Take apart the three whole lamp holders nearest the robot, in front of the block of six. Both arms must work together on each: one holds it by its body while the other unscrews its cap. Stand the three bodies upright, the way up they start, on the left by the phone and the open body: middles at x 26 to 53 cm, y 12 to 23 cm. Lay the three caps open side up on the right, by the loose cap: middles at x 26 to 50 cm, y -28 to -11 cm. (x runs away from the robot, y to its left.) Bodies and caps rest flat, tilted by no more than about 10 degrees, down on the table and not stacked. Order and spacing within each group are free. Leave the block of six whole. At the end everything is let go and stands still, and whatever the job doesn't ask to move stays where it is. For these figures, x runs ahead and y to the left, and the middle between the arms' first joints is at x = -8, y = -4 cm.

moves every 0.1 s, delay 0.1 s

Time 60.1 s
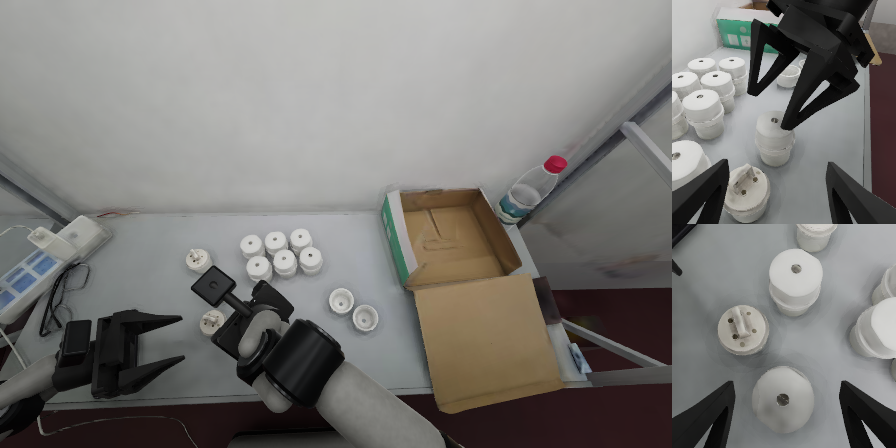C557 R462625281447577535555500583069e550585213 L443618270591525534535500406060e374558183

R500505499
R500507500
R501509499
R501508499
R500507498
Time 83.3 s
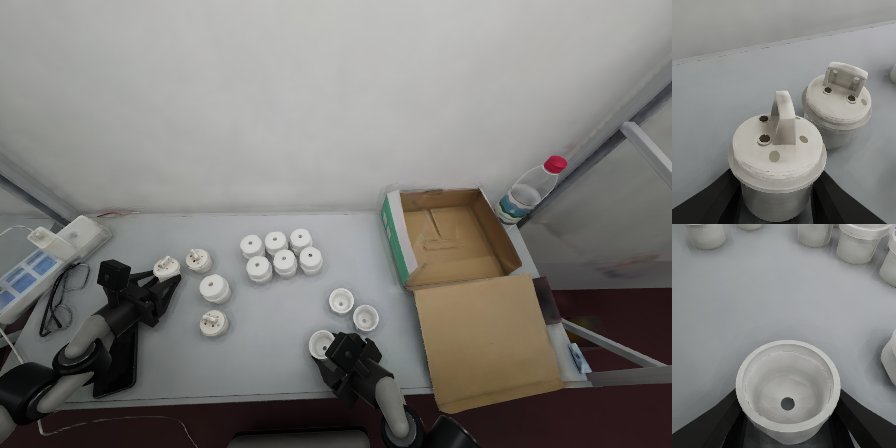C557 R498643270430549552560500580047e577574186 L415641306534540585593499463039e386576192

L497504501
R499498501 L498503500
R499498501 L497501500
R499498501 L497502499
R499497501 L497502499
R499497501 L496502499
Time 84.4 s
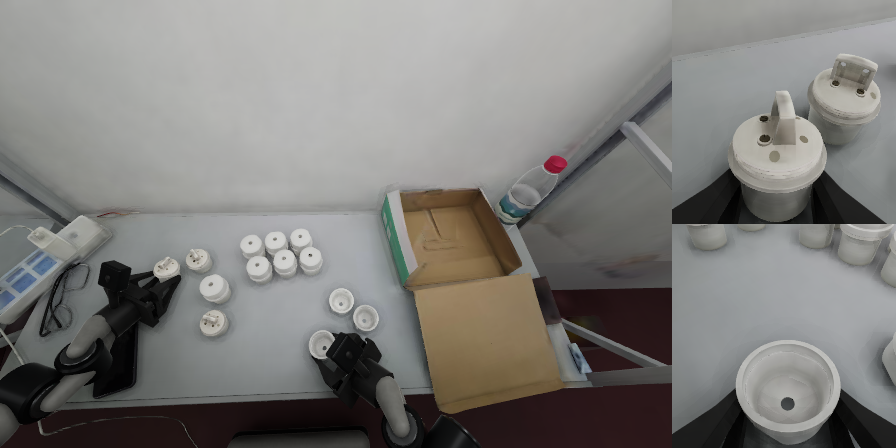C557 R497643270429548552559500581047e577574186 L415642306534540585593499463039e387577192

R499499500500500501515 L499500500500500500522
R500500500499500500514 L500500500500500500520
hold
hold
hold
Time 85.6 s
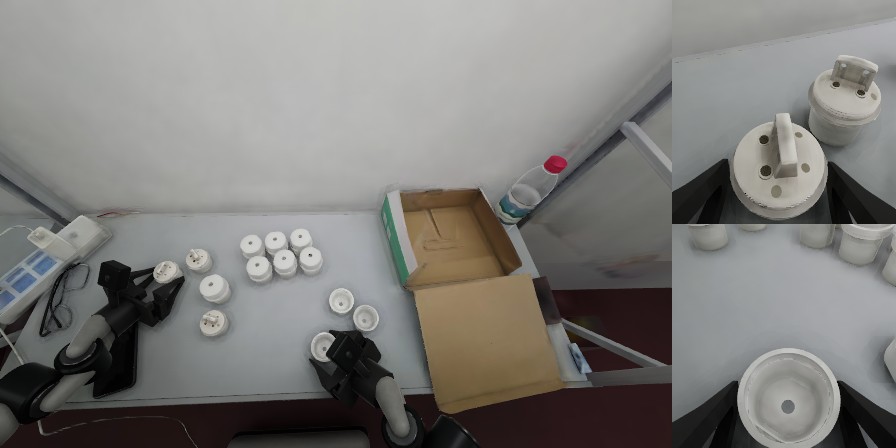C557 R497643270429548551559501581060e578573186 L414642306534540585593500463060e386576192

R498483502 L500487500
R500484503 L499487500
R501484504 L498488500
R501484504 L499488500
R501483504 L500487501
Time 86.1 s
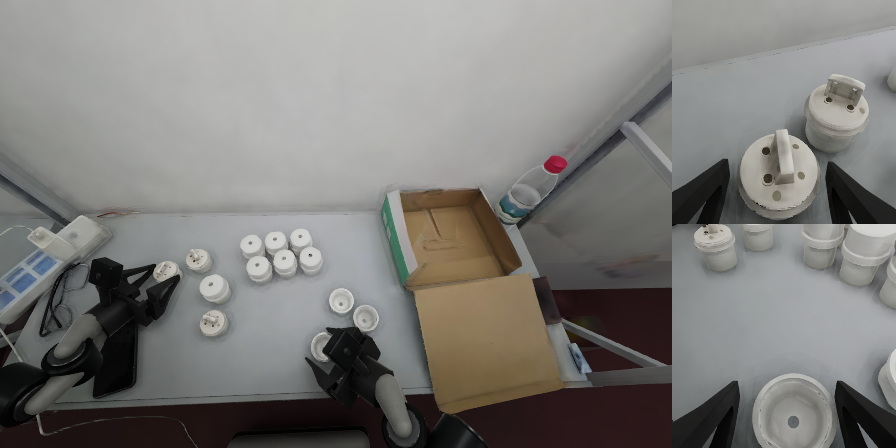C557 R496635270428548550558502581060e579570187 L414636306535539585593499462060e384573191

R501485503 L500488501
R499486504 L499488500
R497486505501502498500 L500488499
R496485506 L500488500500501500500
R495484505500501499500 L500488500
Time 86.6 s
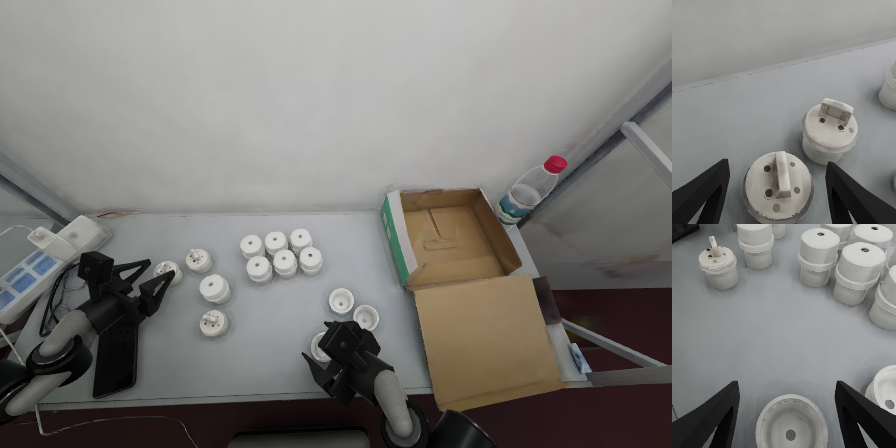C557 R494628272429548551559500581060e581566189 L414630306535539585593500462060e382569191

R495486505 L500488499500501500500
R495485505500501498500 L502486499500502500500
R494486505e500489511 L501487499
R494486505500502499500e500488512 L501488500
R495487509500502498500 L502489498500504500500
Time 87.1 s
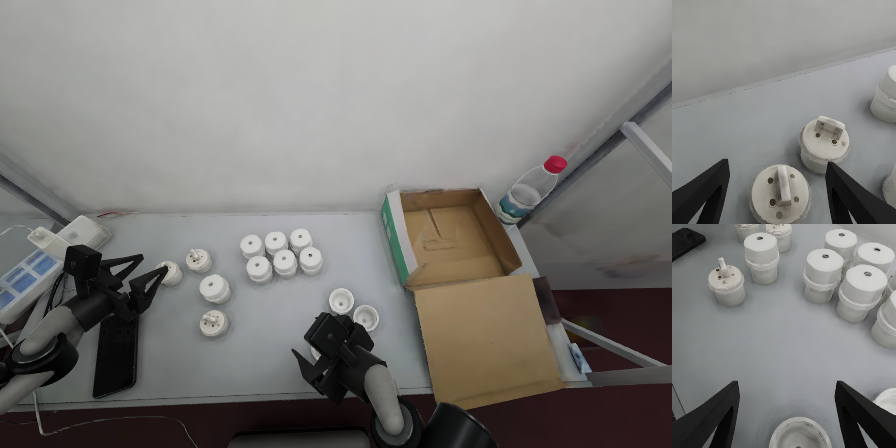C557 R491623271430551550559502581060e581563191 L414625306536539585592500461060e380565190

R493489511501502497500 L503488497501506499500
R489489510500502498500 L503487497501506499500
R487488509 L503485498501506499500
R487488508500501499500 L503484498501506499500
R488489508500502498500e494498514 L502485498501506499500
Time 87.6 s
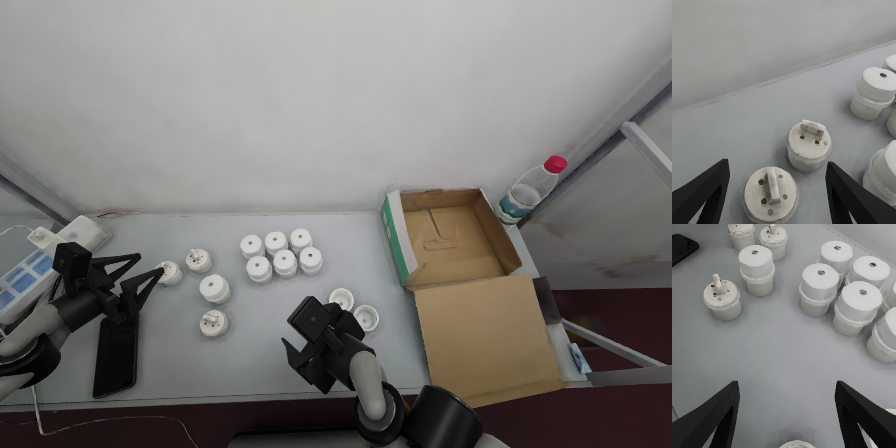C557 R486619276433555550561501580060e578564196 L415621303545539580588499452060e377561189

R487489508500502498500e494498515 L503484498502506498500
R494491509 L502487500502504499500
R495495509500502499500 L503491497502504499500
R492498508499502498500 L505492493501505499500
R488496510 L506493491501506499500
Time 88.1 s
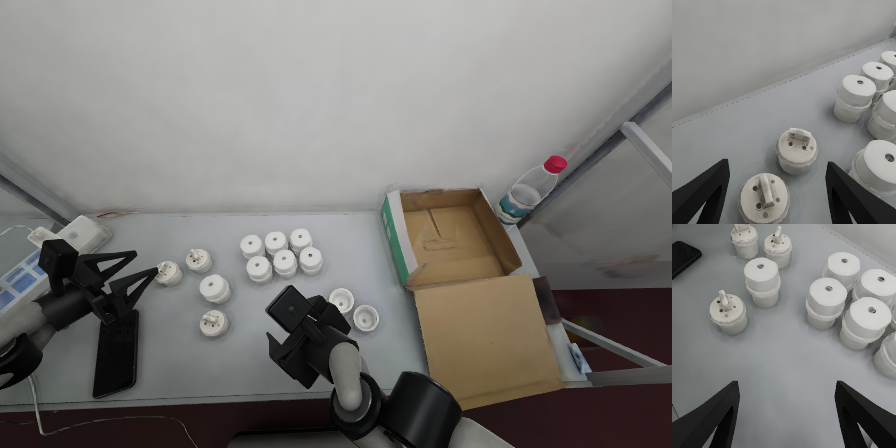C557 R481616277435558549562502579060e575565201 L417616302552536577583499444060e376557189

R487494511500501498500 L506494490501506499500
R488497509499502497500 L506494490501506499500
R491496507 L504497492500504499500
R490497507500501499500 L504500492500504499500
R490501508499502498500 L506501489501505498500
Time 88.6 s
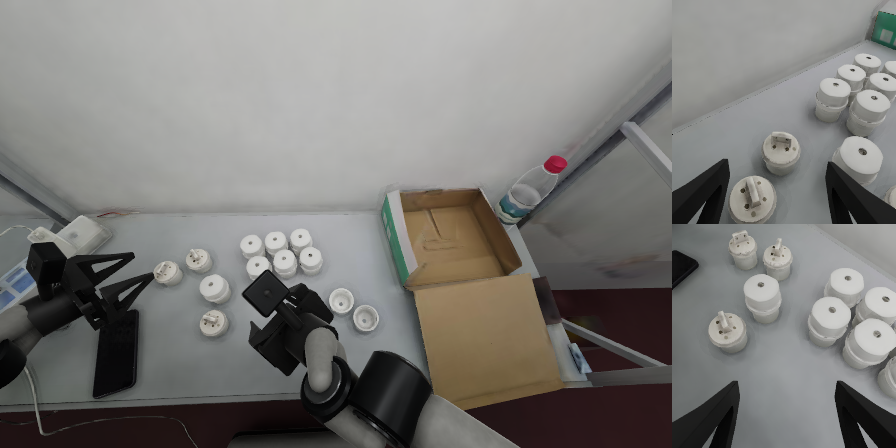C557 R475615280437560549562501578060e570569206 L418614299558535574579499438060e375554187

R488499509499502498500 L507502487501506498500
R486498508 L507503487500506499500
R487499509500501498500 L507502487500507499500
R487500509500502497500 L507502487501507499500
R487498510500502498500e481517508 L506504487501506500500
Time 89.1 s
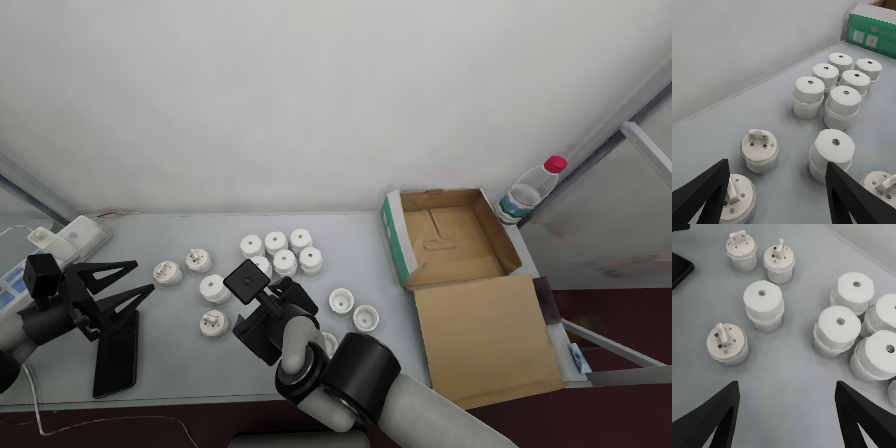C557 R469616284440564548564501577060e564573211 L421614293567531568572499430060e374554186

R491498507e485517502 L504504490500504500500
R491500507500501499500 L505503490500505499500
R489504504498501498500 L506503488500506499500
R486502508 L506504487500506500500
R486500509500501498500e479515505 L506505486500506500500
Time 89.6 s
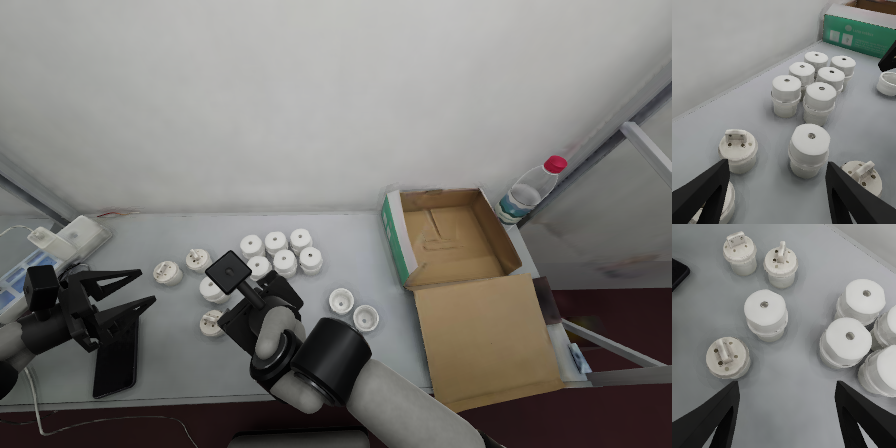C557 R463616286442566547564502576060e556579214 L423614289572530562566499424060e374553185

R488502509499502497500e477517504 L506504486500506499500
R485501508 L506505486500506499500
R486503507499501498500 L506505486500506499500
R493503506 L504504490500505500500
R492500507500501498500e481513500 L503504490500504500500
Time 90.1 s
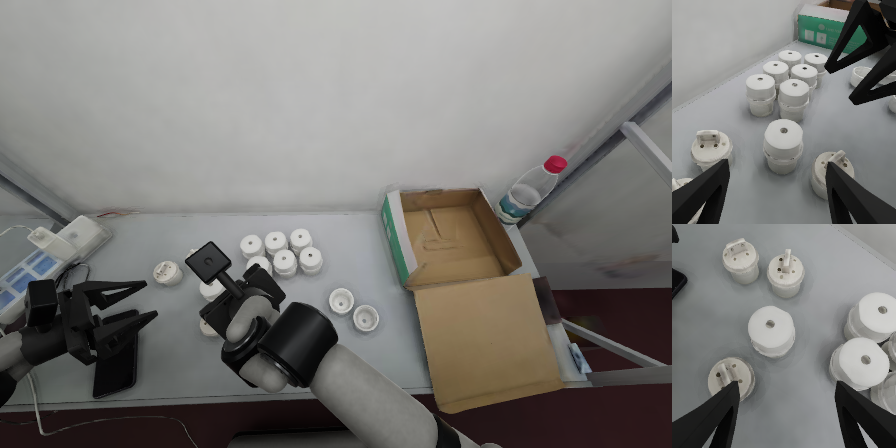C557 R457618289445570546565502576060e547583216 L426615284578528556559499419060e374553184

R491502509e477515499 L503503488500505500500
R484504506499501500500 L505504486500506499500
R486506505498501499500 L506505486500506499500
R488504506499501498500 L505505487500506500500
R489503507499501498500e479507502 L504504488500506500500
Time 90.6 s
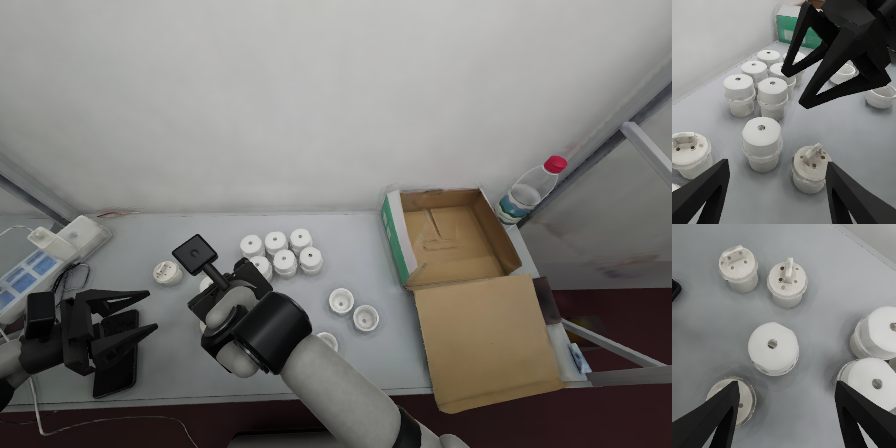C557 R451620292447572544566502575060e538587217 L429616279583527548550499414060e374554184

R491501508e479508501 L503503489500505499500
R488501504499501500500 L503504490500504500500
R494504502 L502504492
R496504504 L502502492500503500500
R495503505500501498500 L503502492500504499500
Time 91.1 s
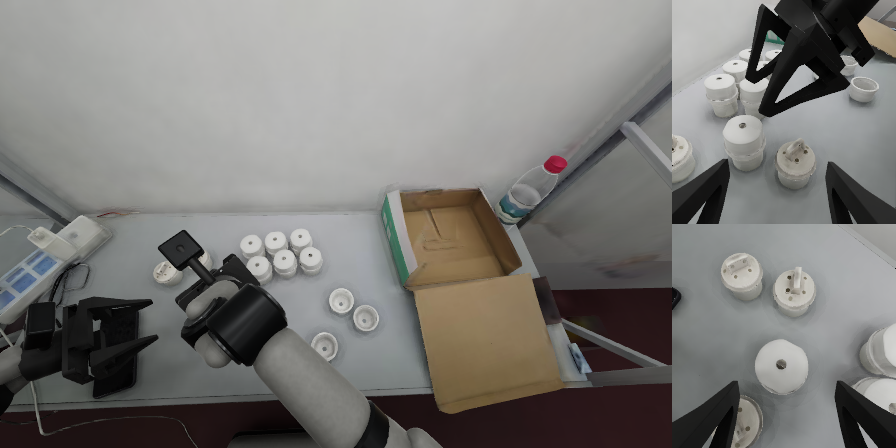C557 R447621293449574544567501575060e531589218 L430616276586526544546500411060e374554183

R495502505e485504500 L504502492500504499500
R495499505e486505499 L502503493
R492500502499501500500 L503501494500503500500
R495502502 L504501493
R497502504 L503501493500503500500
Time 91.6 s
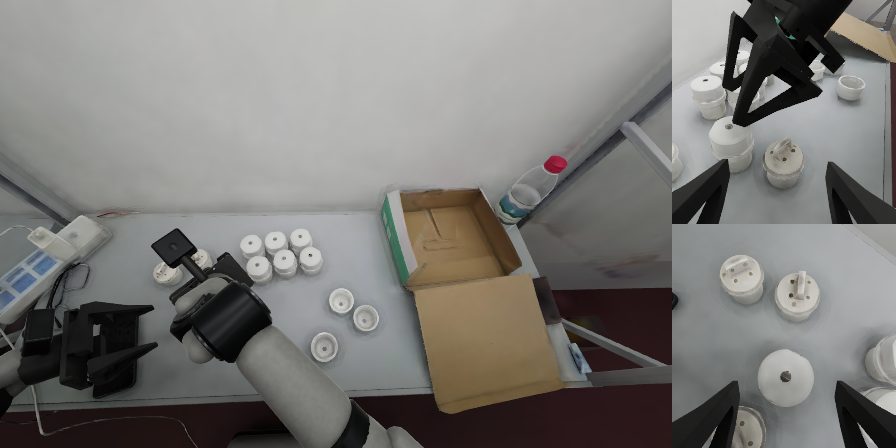C557 R444622294451575543567501574060e526590218 L431616274588525540542500409060e374554183

R498502505 L502502494
R498502505 L503502494500503500500
R497500505501501499500 L503502493
R496499505e490502500 L504501494500503499500
R496499506e490502500 L503502494
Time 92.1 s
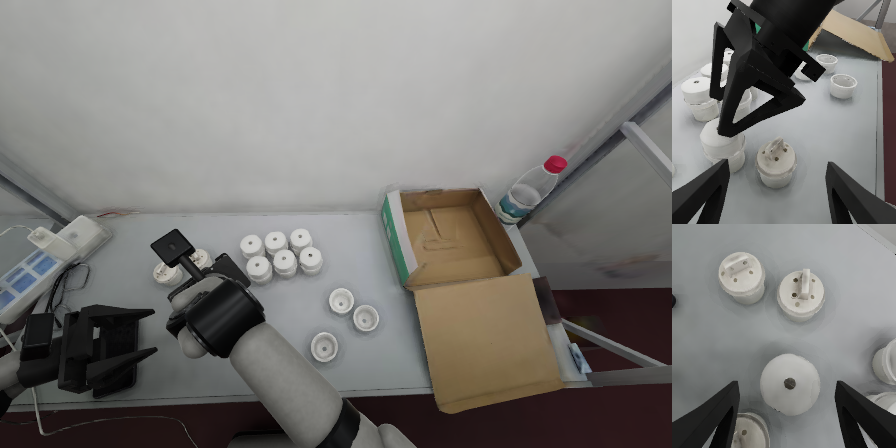C557 R443624295452577543568501574060e524589219 L431616272589525538539500408060e373554183

R494500503499500500500 L503501494500502499500
R497504502 L503502494500502500500
R498502503 L503502493500503500500
R498500504 L503501494
R499499503 L502501496
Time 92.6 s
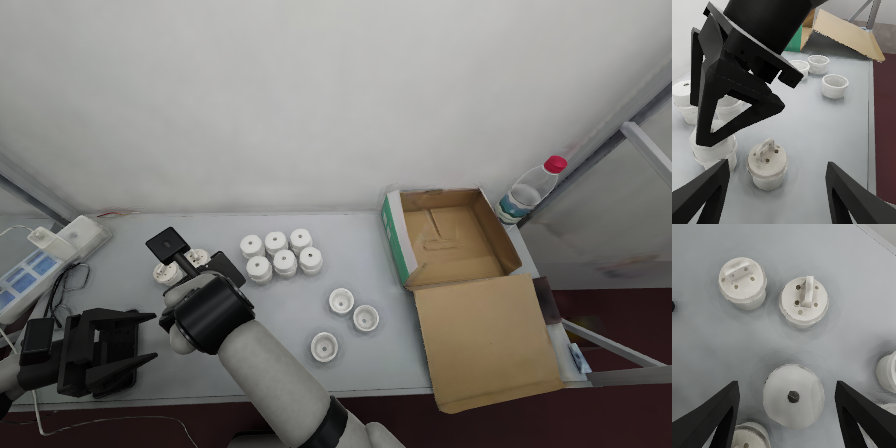C557 R441625296453577542568501574060e521589219 L432616270590524535536500407060e373554183

R500499503 L501502497
R500498503 L501502497
R500498503 L502502497
R500498503 L502502497
R500498502 L501501497
R500499502
hold
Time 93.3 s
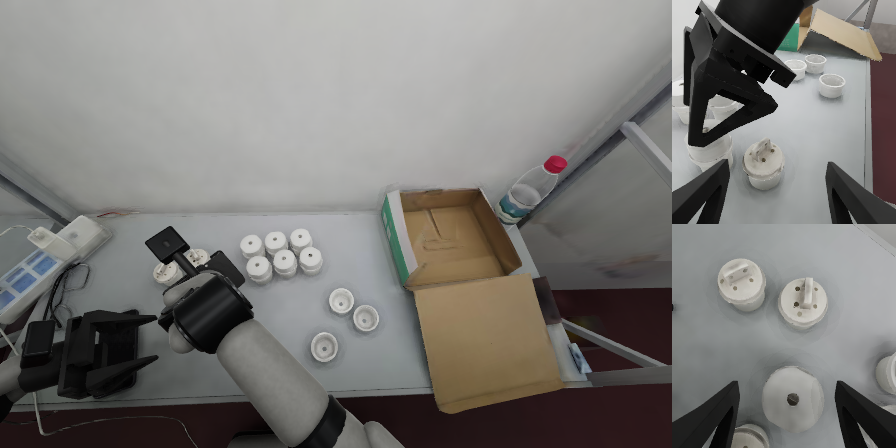C557 R441625296453577543568501574060e520590219 L433617270591524534535500406060e374554183

hold
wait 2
R501503501500506499508
R502506502500510499508
R501507498499507500505
R502511495498503499500
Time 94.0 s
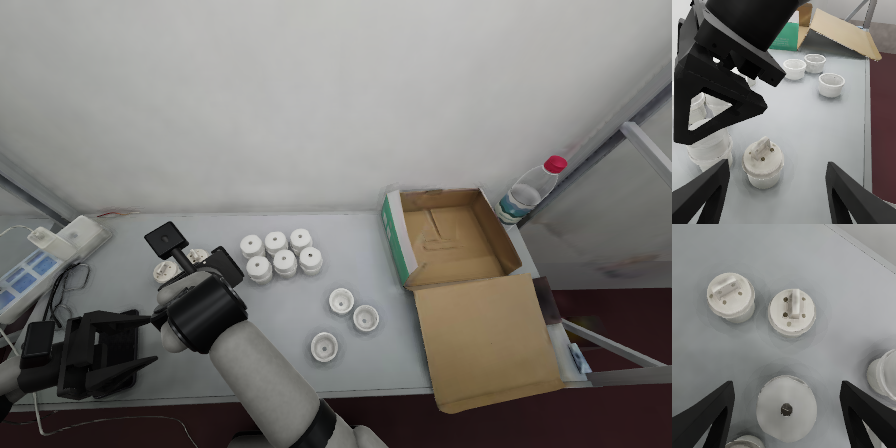C557 R440625298455576547573501568067e517591218 L433617269591525534535500406060e373554183

R504510498e494507492
R504511498e494507492
R499510495
R499507497
R499507498
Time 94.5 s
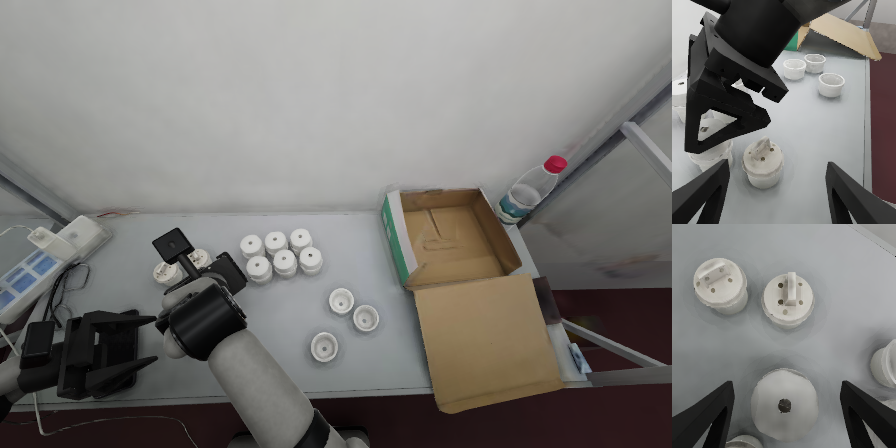C557 R441628298458577548575499567067e515593215 L433617269591525534535500406060e373554183

R500508498
R500508497
R500508497
R500509497
R499509497e496505494
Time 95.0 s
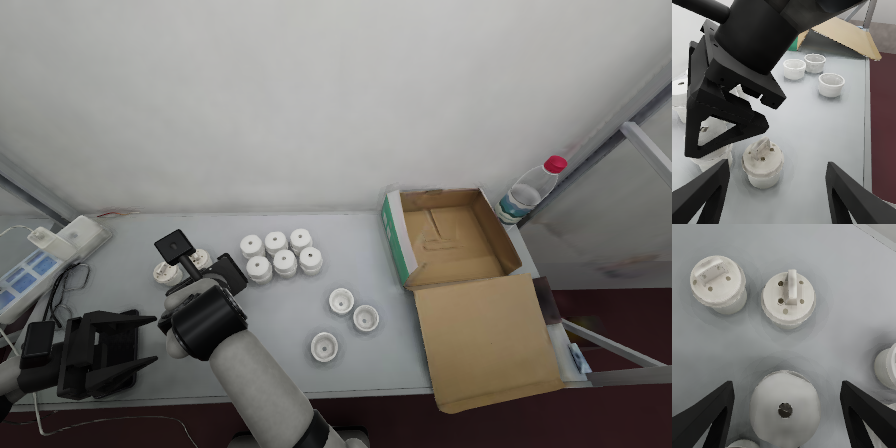C557 R441630298458577548575499567067e515593215 L433617269591525534535500406060e373554183

R499509496e496505493
R498507495
R499505497
R499506498
R499506497
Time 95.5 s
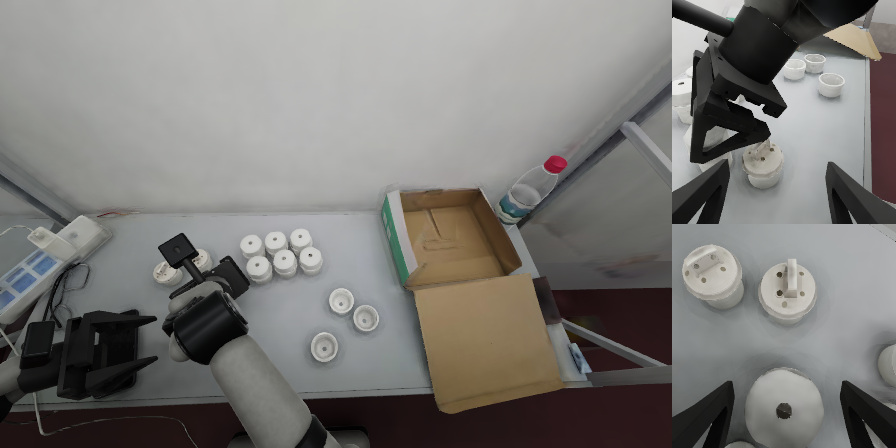C557 R441632298458577548575499567067e514594214 L433617269591525534535500406060e373554183

R499504497
R499503497
R500503497
R500503498
R500502498
hold
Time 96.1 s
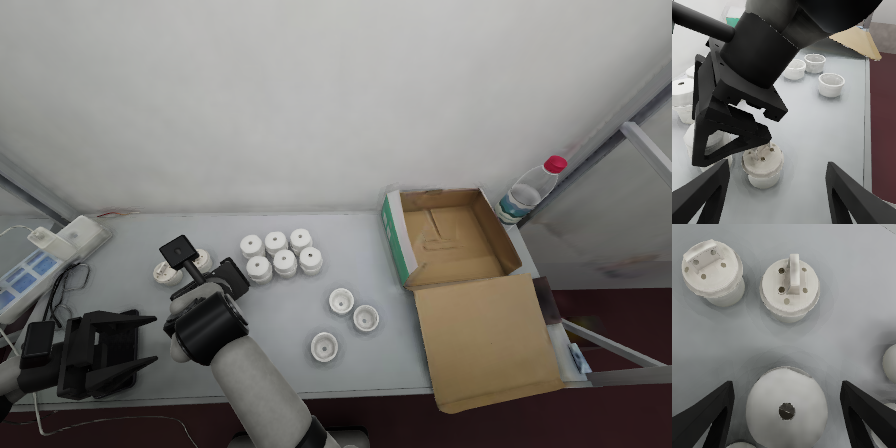C557 R441633297458577548575499567067e514594214 L433617269591525534535500406060e373554183

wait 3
R499500500500500500460 L500500500500500500506
R499500500500500501460 L500500500500500500506
R500500500500500500460
R500500500500500500460
R500500500500500500460
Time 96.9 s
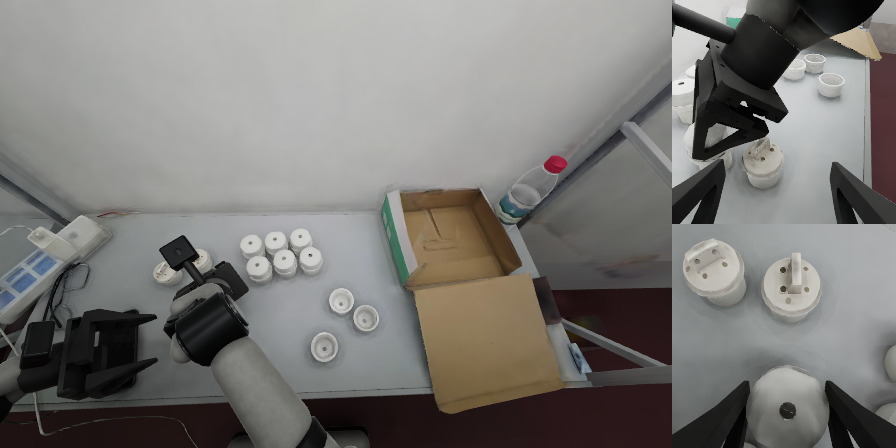C557 R441633297458577548575500567046e514595213 L433617269591525534535500406065e373554183

R500500500500500500460
R501494499 L502500501
R503488498 L504500501
R503484498 L505500501500501500500
R504485498 L507499502
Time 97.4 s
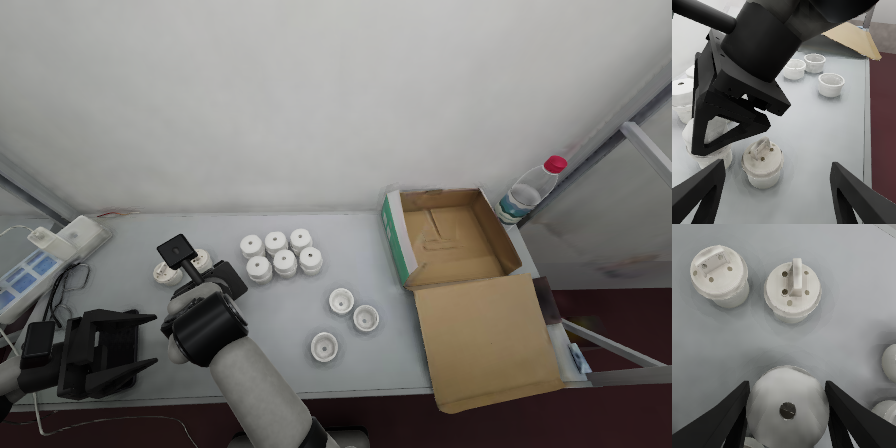C557 R441631297457577547574500567046e514595213 L433617269591525534535500406065e374554183

R505486498 L507499502
R505485499 L507499501500501500500
R505485499 L507499501
R505489501 L505499502
R507490500501500500490 L507499502500501500500
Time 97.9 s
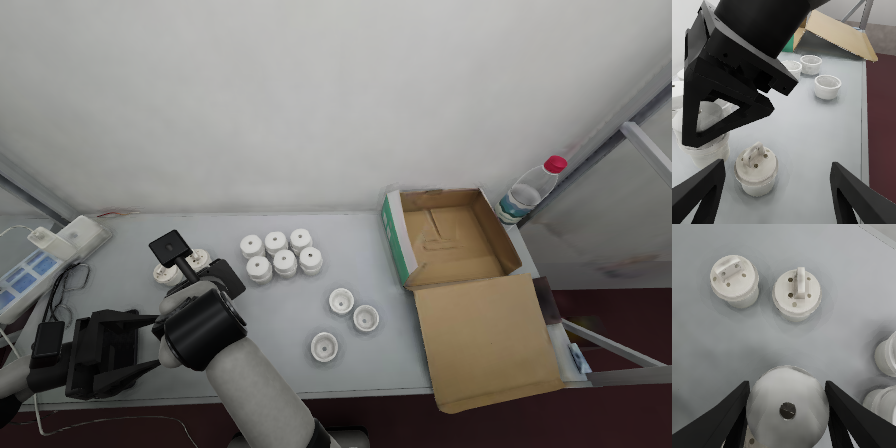C557 R442624295456577546574502568046e515595213 L436617269591524533534499406065e374556183

R511489497501499500490 L509499503500502500500
R512487496 L510498504
R510488495500498500490 L510497504501502499500
R509488495 L510497503
R510488495500498501490 L510498503501502500500
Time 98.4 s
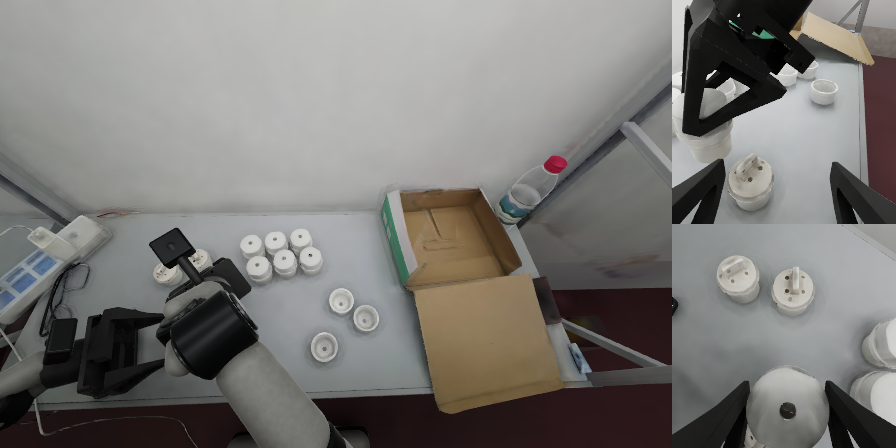C557 R446620292455577546572502569046e519595213 L439617270592523531532499405065e375558184

R510488495500498501490 L510498504
R508492497 L508497504
R508493497501498500490 L509497504500502500500
R509492493500496501490 L511498504
R511491492500496501490 L513498504501502500500
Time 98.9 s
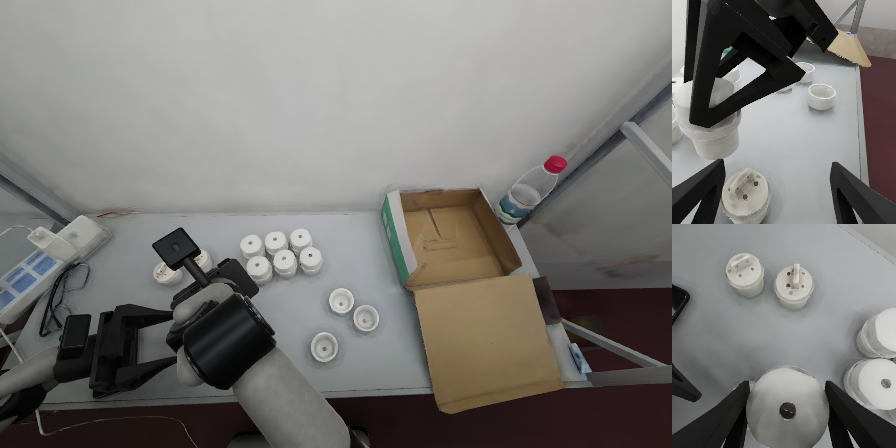C557 R450615289451576543569504572046e525595212 L444617271593523528529499404065e376560185

R512492493501497501490 L512499503501502500500
R511492492500496502490 L513498504
R512493492500496502490e523494500 L512499504500502500500
R512493492500497501490e523493501 L512498504500502499500
R510493498 L509498503
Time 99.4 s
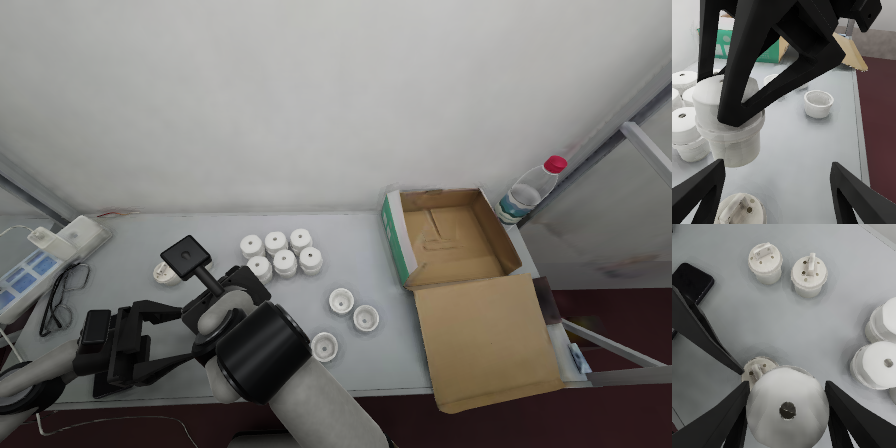C557 R454613284445574537563508577046e533594211 L449617272594522525526499403065e377563186

R509492499503499500490 L509500503500502500500
R507493496502498501490 L509501503
R507494495501498501490 L510499504
R505495494501497501490 L509500504
R504495494501497501490e516493500 L508500504501501501500
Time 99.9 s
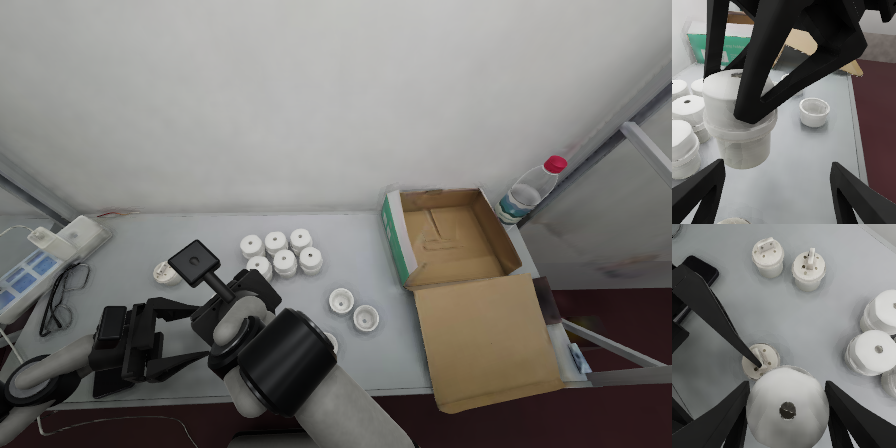C557 R458610282443573537561507579046e539593211 L453617272595521523523499403065e379565187

R505496495e516492501 L507499504
R507495499502500500490 L507499505
R505494499 L506500504
R504494499501499501490 L506500504
R503496498e512492502 L504499504
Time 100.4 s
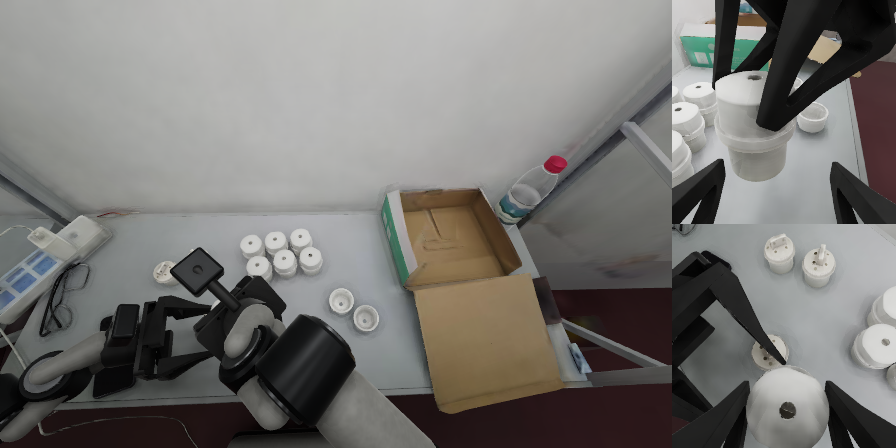C557 R460609278440572535558509581046e545590210 L457617272596521521521499402065e380567188

R503496497501498501490e513490502 L504499505501500500500
R506496501 L504500505
R505498500 L504499505
R500496499 L504500504
R497496498e505493504 L504500504
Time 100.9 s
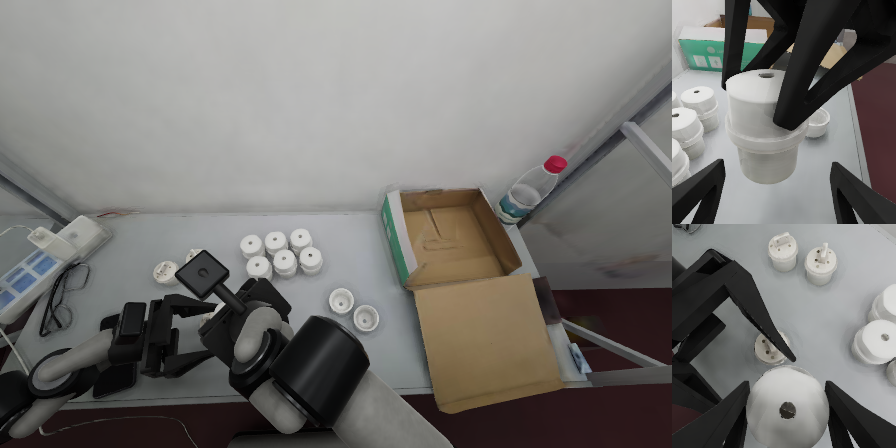C557 R461608277439572534557509582046e548589210 L459617273596520521521500402065e381569189

R496496498e505493505 L505500504
R498497500 L505500504
R499498501501500499490 L505500504
R498498499 L504500505
L503499505
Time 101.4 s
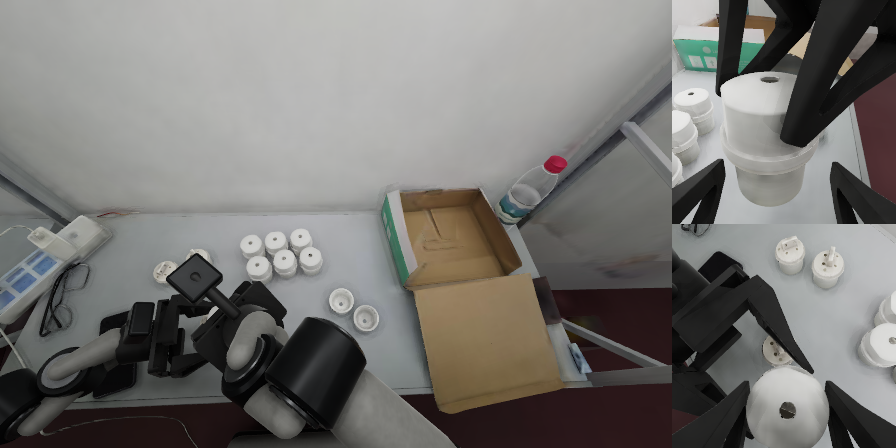C557 R459607276438571533556510582046e549587211 L461617273596520520520499402065e381570189

L501499505
L500500504
L500499504
L500500504
L500500504
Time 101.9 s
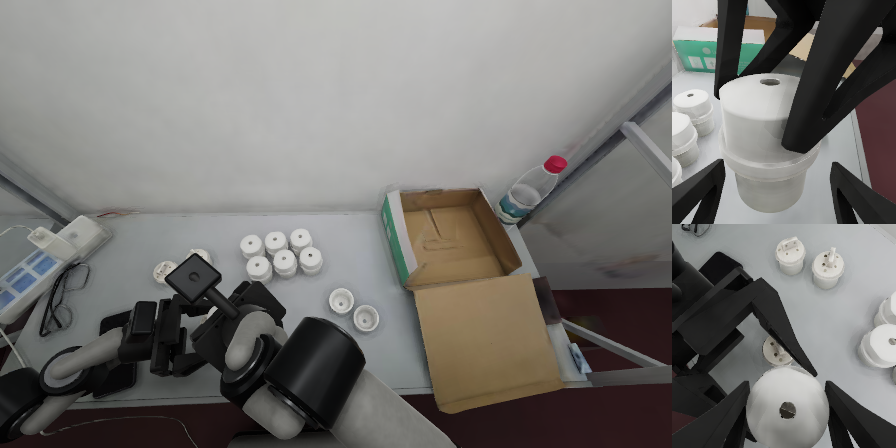C557 R459607276438571534556509582046e549587211 L462617274596520520521499402065e382570189

L500499503
hold
hold
hold
hold
L500500500500500500460
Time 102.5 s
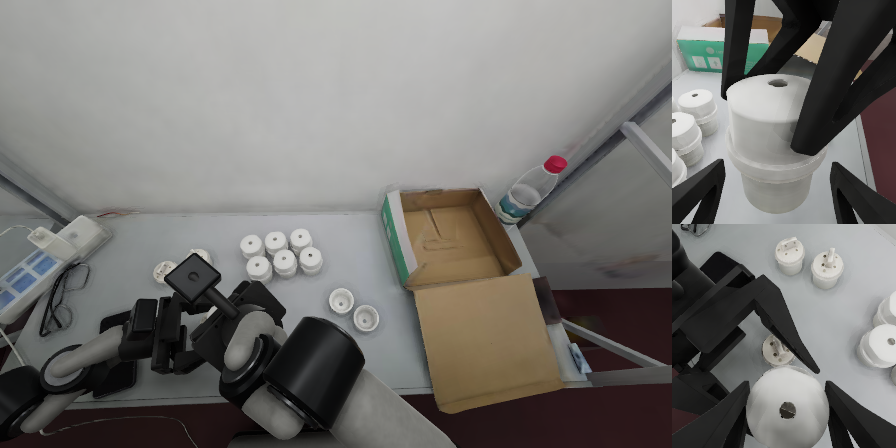C557 R459607276439571534556509582046e549587211 L462617274596521521521500402065e382570190

L500500500500500500460
L500500500500500500460
L500500500500500500461
L500500500500500500461
L500500500500500500461
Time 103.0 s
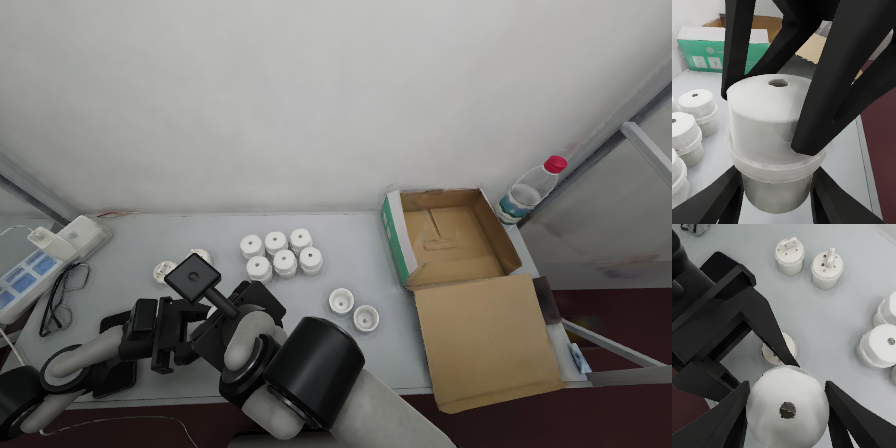C557 R459607276439571534556509582046e550586212 L462617274596521521521500402039e382570190

R499500499501492501490
R499500499502483501490
R499499498503479501490
R501499498503479500490
R501499498502479500490
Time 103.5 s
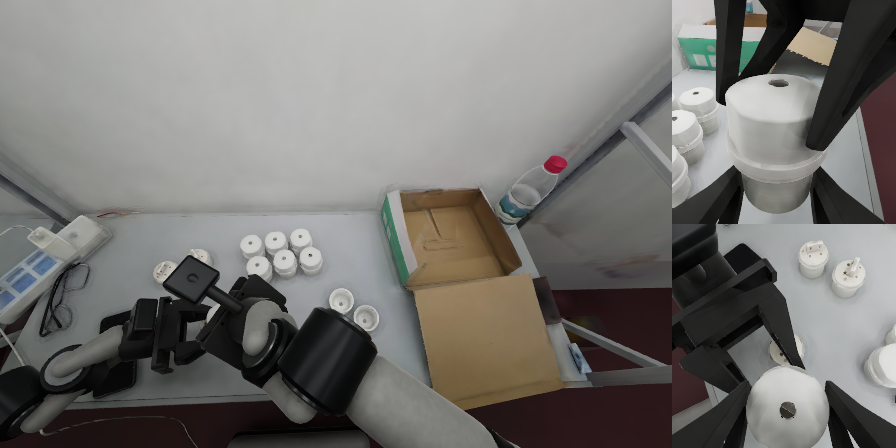C557 R459607275431570520533506594046e558574216 L461617275595521521522500402039e382570190

R501498498502479500490
R500498498503480501490
R500498498503480501490
R501498498503479501490
R500498498502479500490
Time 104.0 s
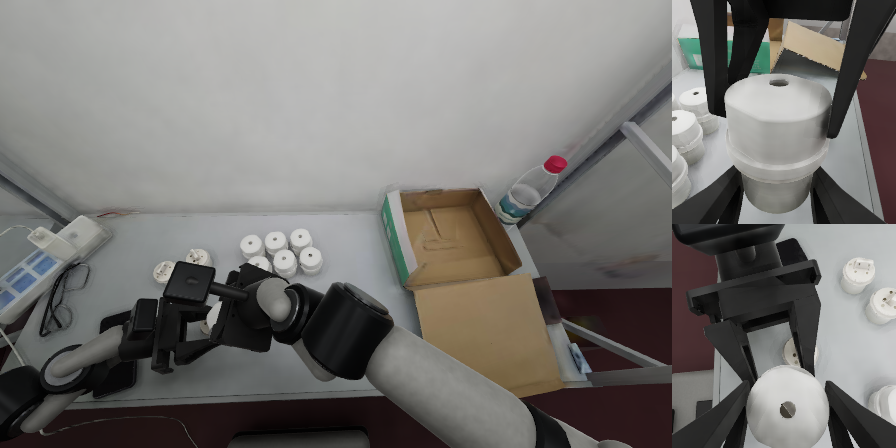C557 R459607274427569499502503600046e561564219 L461617275595521521522500402039e382570190

R500498498502479500490
R500497498503479501490
R500497498503479501490
R500498498503479500490
R500498498503479500490
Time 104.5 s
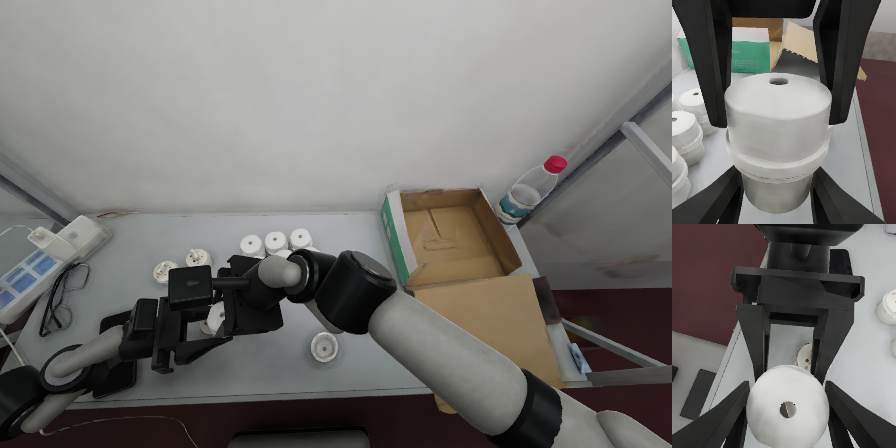C557 R459607273432569474463498593046e558560224 L461617275595521521522500402039e382570190

R500498498503479501490
R500498497502478501490
R500497497502478500490
R500497497502481500490
R500497497502483501490
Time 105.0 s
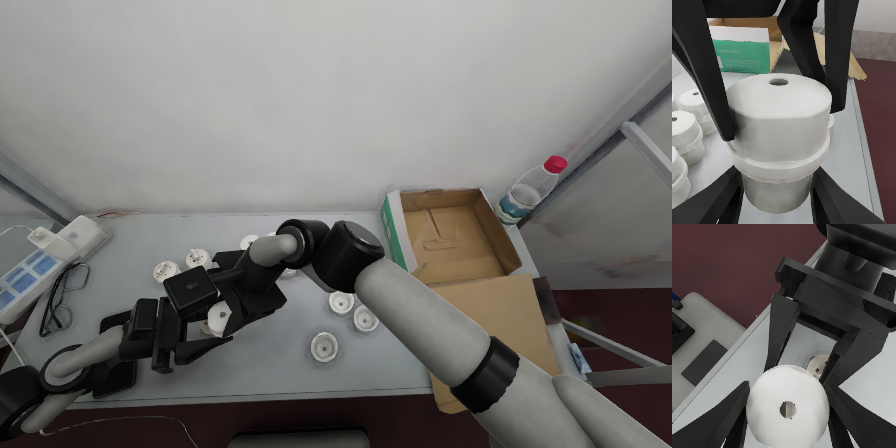C557 R460607273443569456435495576046e551560228 L461617275595521521522500402039e382570190

R500498498501490501490e491493508
R499499498500496500490e496492504
R500498500
hold
hold
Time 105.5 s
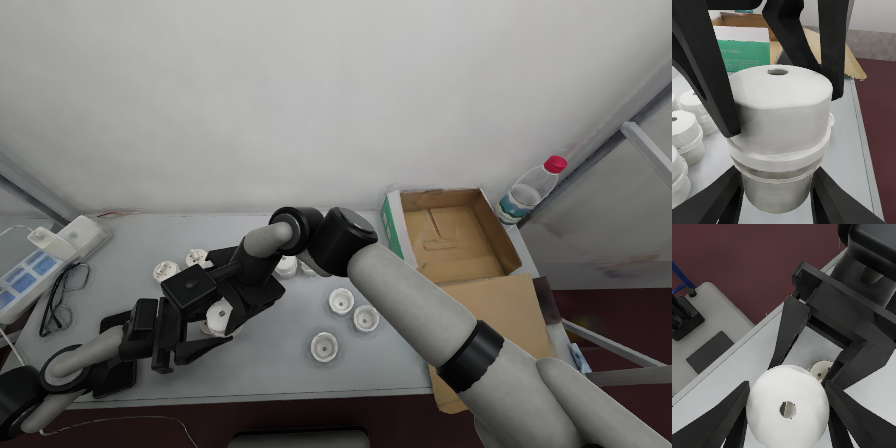C557 R460606273448570451427494568046e548559231 L461617275595521521522500402039e382570190

R500500499501499500522
R500500500501499500522
R501500500500499500520
R500500500500500500505
hold
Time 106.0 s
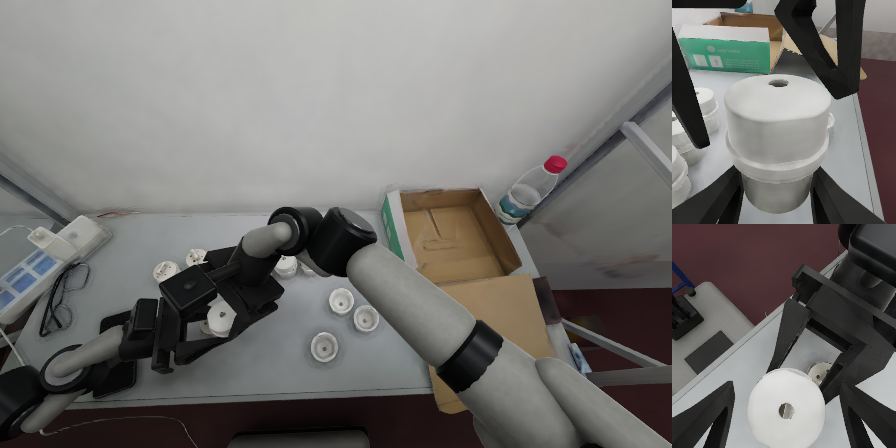C557 R459606272448570451427493568066e548559231 L461617275595521521522500402039e382570190

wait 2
R503496503504500501500 L500499500496501499490
R506491507508499502500 L500498499492501499490
R507489510510499502500 L501496499491502498490
R507489511510500502500e509483500 L501497498491502498490
R505492507507500501500e506483501 L501498498494501499490
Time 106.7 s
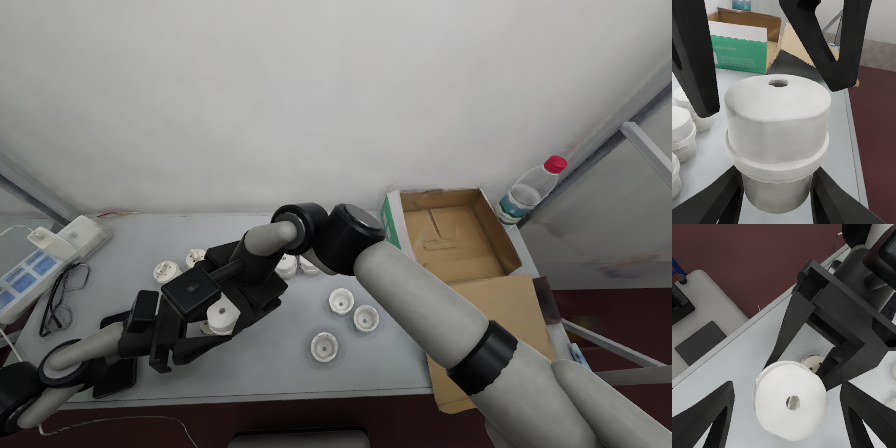C557 R461603274447573457426485566066e550557230 L461617275596521518521490403039e382569191

R505492507511500502500 L500498498490502498490
R505492509517499504500 L500497498484503497490
R506494506520498504500 L500495499482503497490
R505496505520499504500 L501493499482503497490
R505498503520499504500 L502494498482504496490
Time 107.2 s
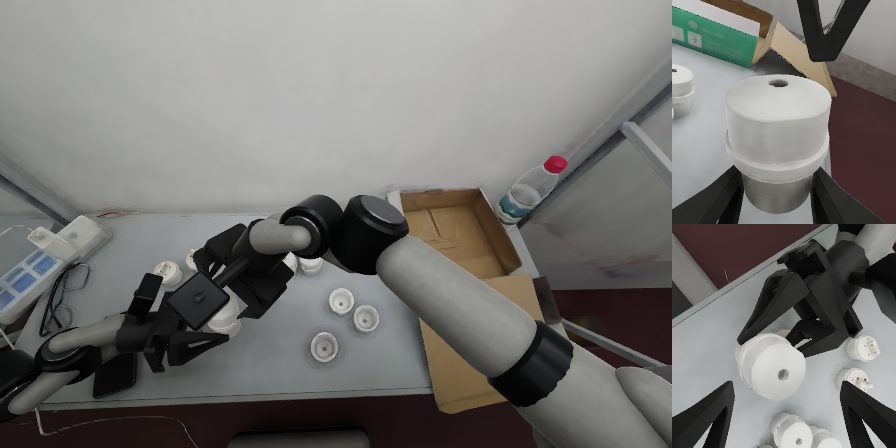C557 R463598279442578477427463557066e556551228 L461616274598519510517466408039e382567193

R505501501519499504500 L501494499482503496490
R504504500518498504500 L502494498482503496490
R503505499518498504500 L502494498482503496490
R502506499519499504500 L502494499482503496490
R501507498519498504500 L502493499482503496490
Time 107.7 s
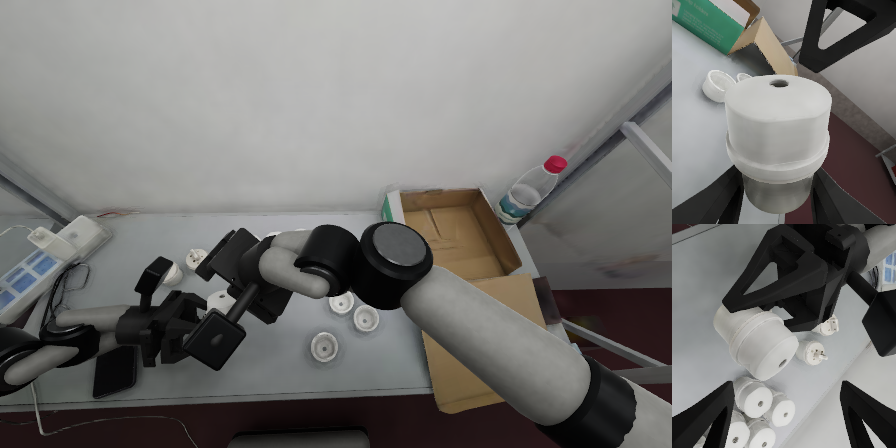C557 R464597281436577504430440537066e563551223 L461614273599514501509437423039e383565198

R501509498518499504500 L502492499482503495490
R501509498518499504500 L502493499482503495490
R499510498518499505500 L502494498482504496490
R500511500518499505500 L503493498482504496490
R499511499515499504500 L503492500485503496490
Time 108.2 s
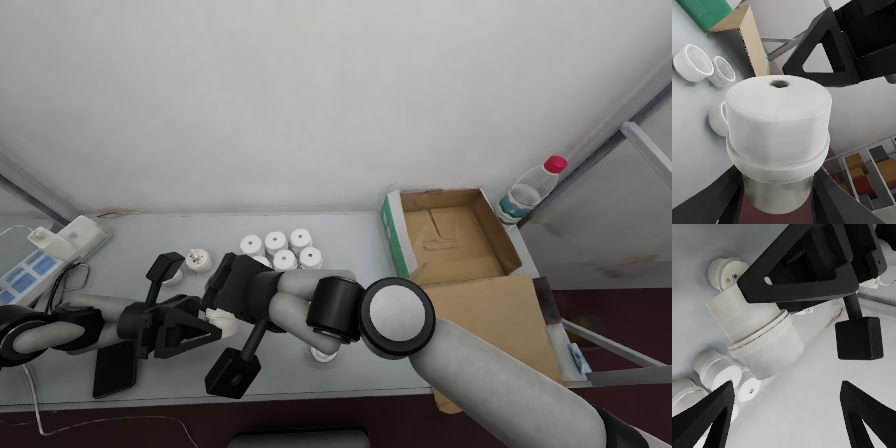C557 R464600282430565528434425511066e568554217 L461613272600506492501415448039e386565203

R498510499512500503500e502518490 L503494500489502496490
R497507500511500503500e500517491 L502495499490502497490
R497506500508500503500 L502496499492501497490
R498504502506500502500 L502496500495501498490
R496503501506499502500 L502497500496501498490
